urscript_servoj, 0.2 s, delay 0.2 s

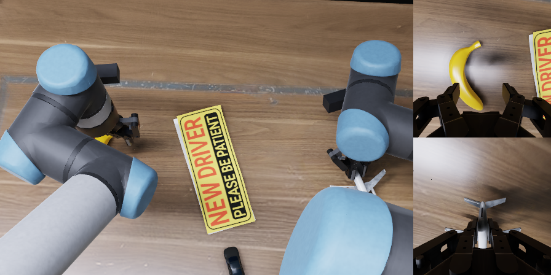R joints -199 -82 126 -118 -102 -36, 375 -293 54, -32 -11 -94, 33 -95 0, 14. L joints -207 -96 131 -128 -91 -31, 405 193 119, 4 -4 -100, 7 -100 4, 62. Camera 37 2 1025, 38 1 -92, 1 -100 0
servoj([-3.4731, -1.4328, 2.2043, -2.0627, -1.7830, -0.6343]) # right
rq_move(212) # right
servoj([-3.6075, -1.6720, 2.2917, -2.2393, -1.5887, -0.5360]) # left
rq_move(69) # left

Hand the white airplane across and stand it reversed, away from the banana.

rq_move(254) # right
servoj([-3.5205, -1.6111, 2.3729, -2.3307, -1.5709, -0.6880]) # left
rq_move(68) # left
